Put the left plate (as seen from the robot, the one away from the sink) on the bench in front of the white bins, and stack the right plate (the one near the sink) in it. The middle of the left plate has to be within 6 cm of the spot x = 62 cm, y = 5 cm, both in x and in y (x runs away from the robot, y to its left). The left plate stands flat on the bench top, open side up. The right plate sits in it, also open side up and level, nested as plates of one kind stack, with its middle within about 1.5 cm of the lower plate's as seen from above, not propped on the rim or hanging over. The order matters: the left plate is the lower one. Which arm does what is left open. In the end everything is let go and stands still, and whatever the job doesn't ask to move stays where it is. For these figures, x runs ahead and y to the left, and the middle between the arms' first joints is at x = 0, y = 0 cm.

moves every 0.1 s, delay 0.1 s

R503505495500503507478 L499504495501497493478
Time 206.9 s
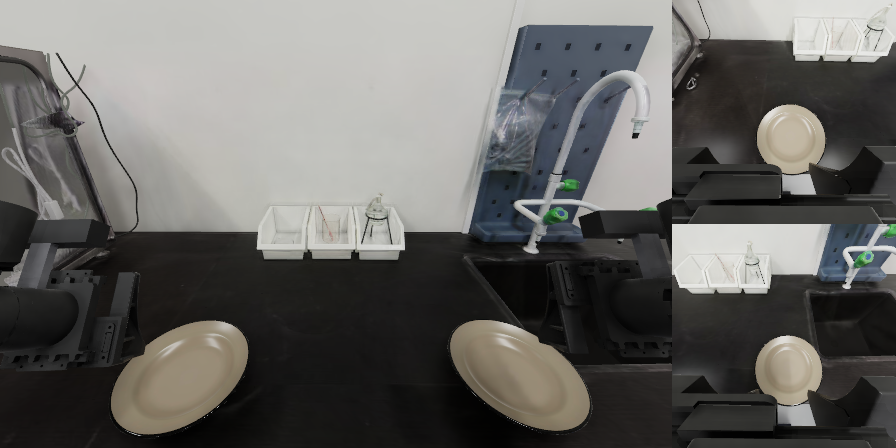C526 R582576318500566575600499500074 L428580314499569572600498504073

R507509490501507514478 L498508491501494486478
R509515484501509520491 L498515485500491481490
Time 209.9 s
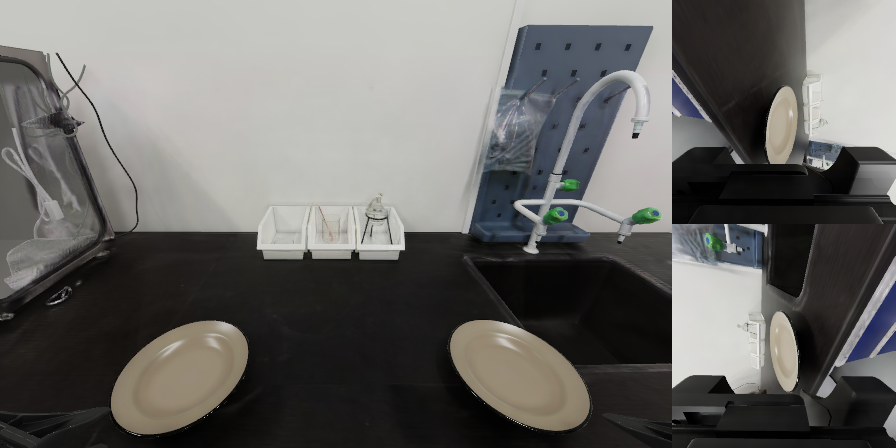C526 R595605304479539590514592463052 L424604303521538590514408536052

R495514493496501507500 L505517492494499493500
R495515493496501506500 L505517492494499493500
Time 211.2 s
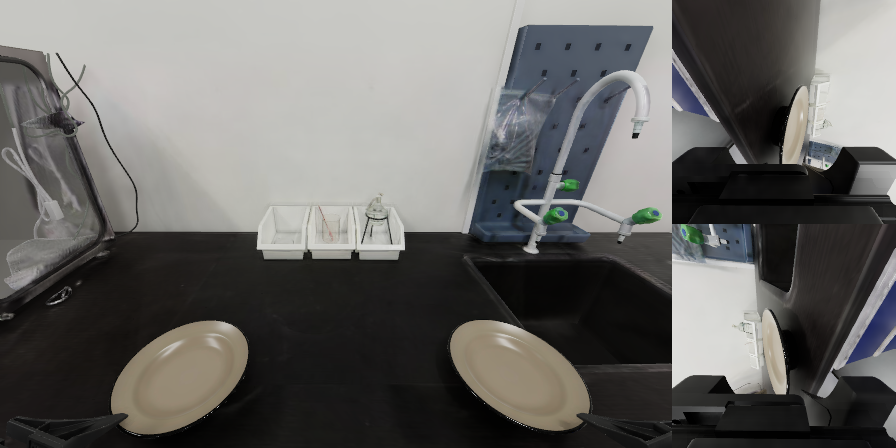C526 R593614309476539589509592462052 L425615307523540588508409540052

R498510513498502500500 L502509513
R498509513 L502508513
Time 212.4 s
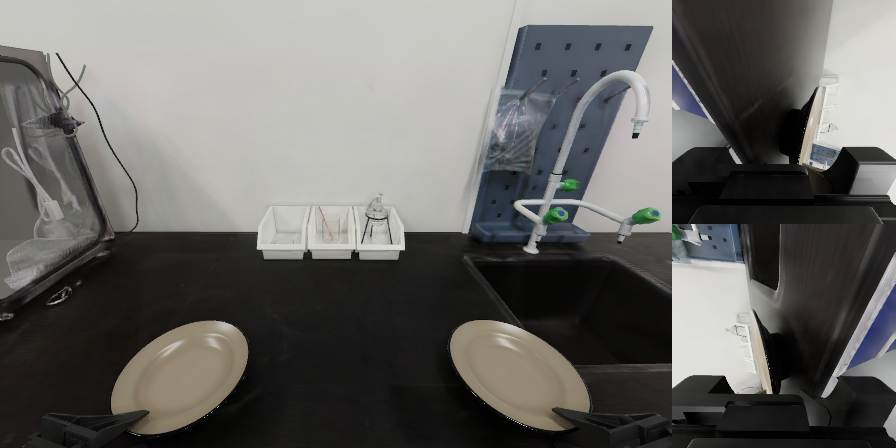C526 R591620314477541588506591459052 L427621312523543587506410542052

R502495508 L498493510503500503500
R502495508 L498493509503500503500
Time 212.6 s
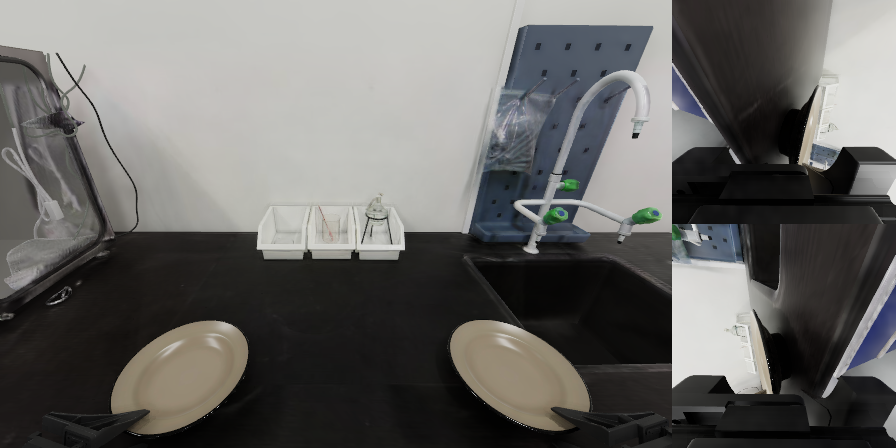C526 R590620315477542588507591459052 L427621312523543587506410542052

R503495506 L497494507502499503500
R502497504 L498497504
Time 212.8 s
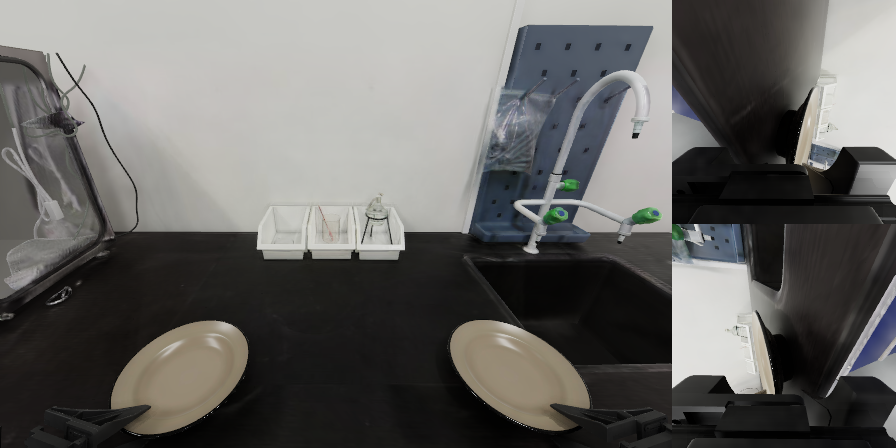C526 R591619316478541589508591460052 L426620314522542588508409541052

R501499502 L499498502
hold
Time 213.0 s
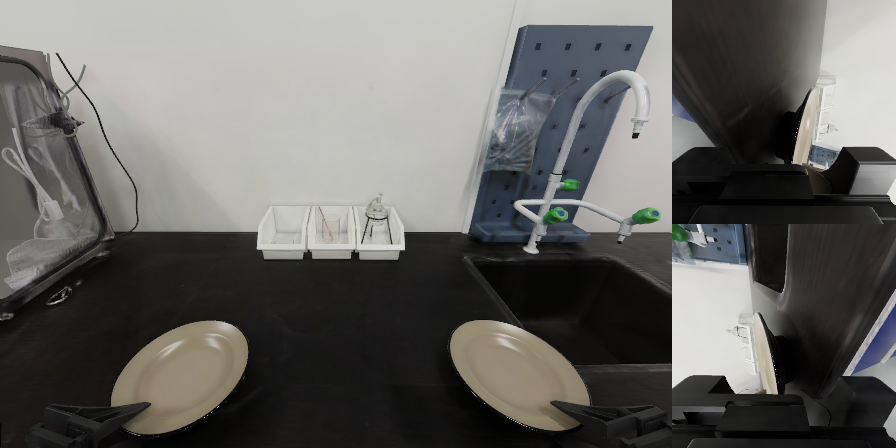C526 R591619316479541589508591460052 L426619314521542588508409541052

hold
hold
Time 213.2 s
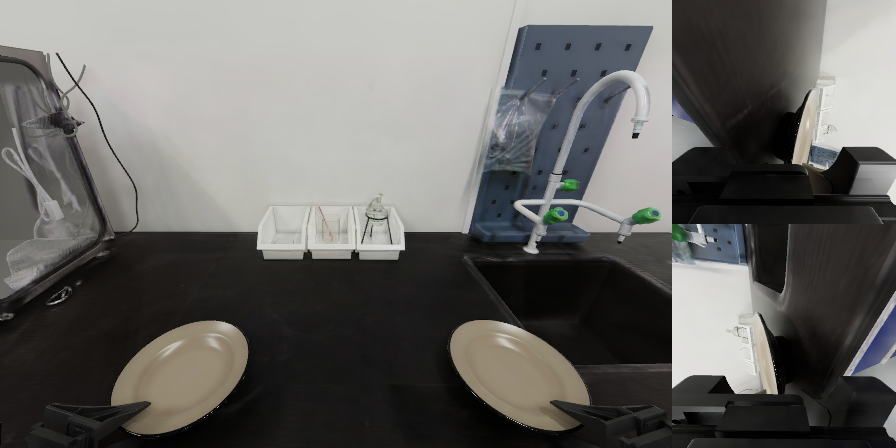C526 R591619316479541589508591460052 L426619314521542588508409541052

hold
hold
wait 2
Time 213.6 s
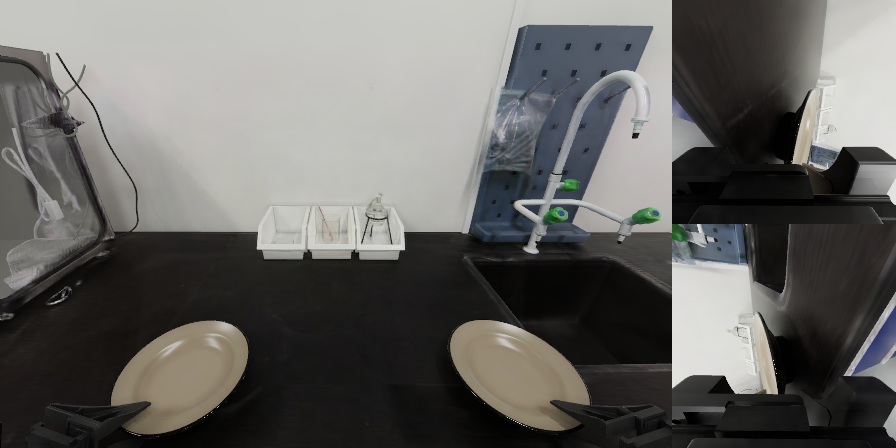C526 R591619316479541589508591460052 L426620314521542588508409541052

hold
hold
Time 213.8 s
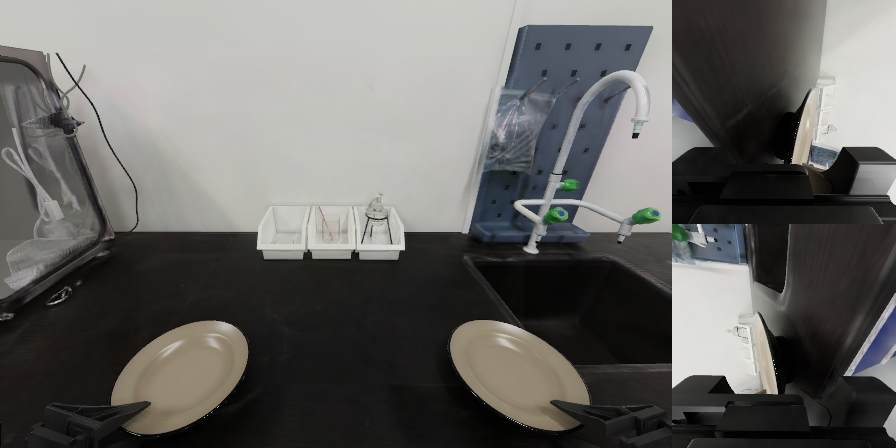C526 R591619316479541589508591460052 L426619314521542588508409541052

hold
R500500499500500500460 L500500500500501500460
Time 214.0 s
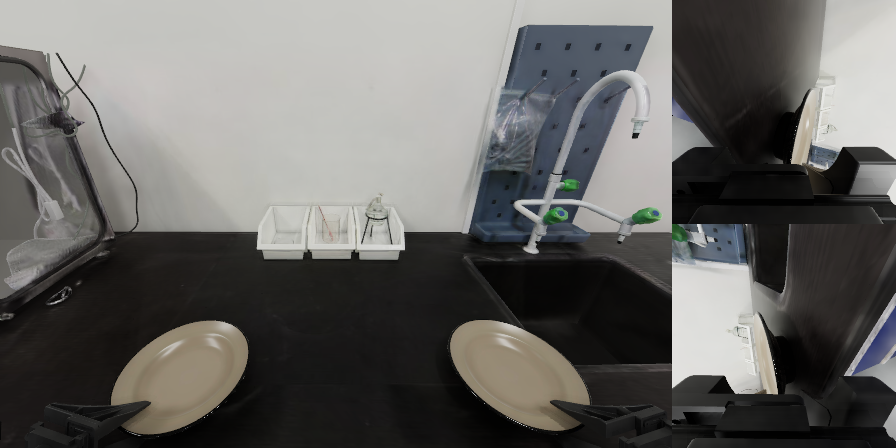C526 R591619316479541589508591460052 L426619314521542588508409541052

R500500499500500500460 L500500500500501500460
R500500500500500500463 L500499500501501500463
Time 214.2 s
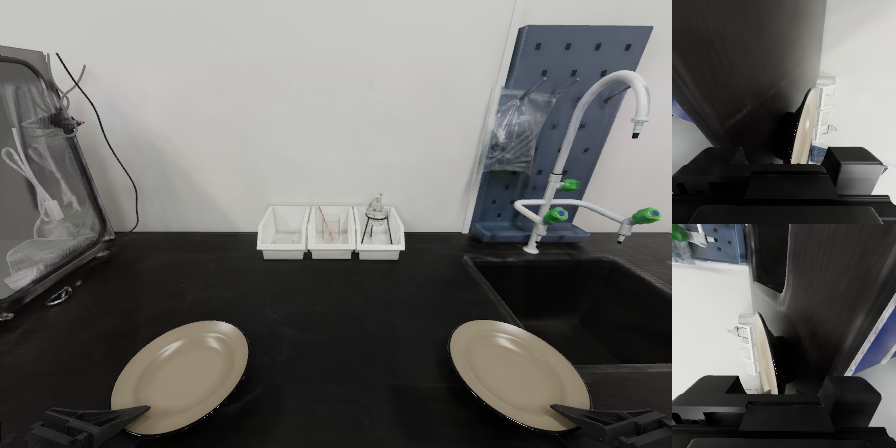C526 R591619316479541589508591460016 L426619314521542588508409541015

R500500500500500500485 L501500499500501499484
R499503497498500501495 L501503498499500499495
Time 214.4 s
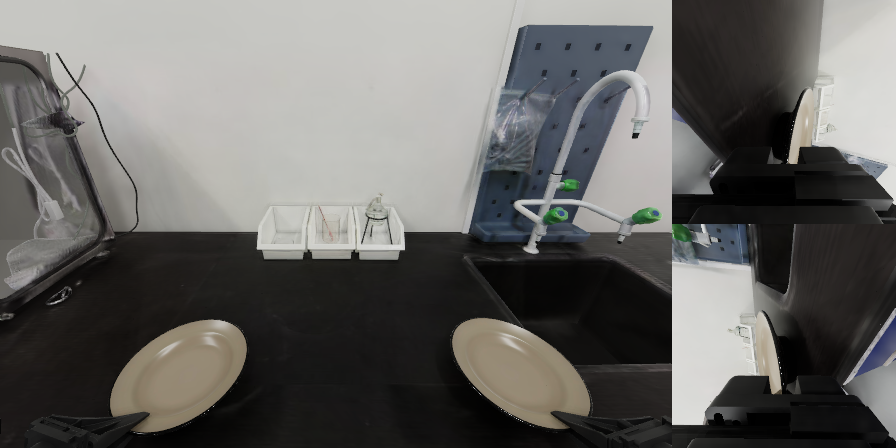C526 R591618317479540589509592461005 L426618315521541589510409540005

R499503497498500501495 L501502498499500498495
R499503497499500501495 L501502498499500498495
